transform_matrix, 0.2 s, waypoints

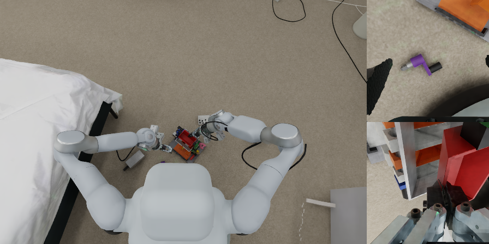R 425 -44 189, -5 62 -78, -69 54 48, 3. L 340 109 139, -2 -25 -97, -20 -95 25, 101. Camera 43 -14 1495, 34 0 -94, 1 -100 0
right matrix: -0.720 -0.692 -0.051 0.425 -0.566 0.543 0.620 -0.044 -0.401 0.475 -0.783 0.189; gripper: 0.003
left matrix: 0.979 -0.201 -0.024 0.340 -0.201 -0.947 -0.249 0.109 0.027 0.249 -0.968 0.139; gripper: 0.101

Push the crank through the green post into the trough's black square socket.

right matrix: -0.720 -0.692 -0.050 0.425 -0.566 0.544 0.619 -0.044 -0.401 0.474 -0.784 0.189; gripper: 0.000
left matrix: 0.996 -0.061 -0.066 0.327 -0.072 -0.981 -0.180 0.111 -0.054 0.184 -0.981 0.120
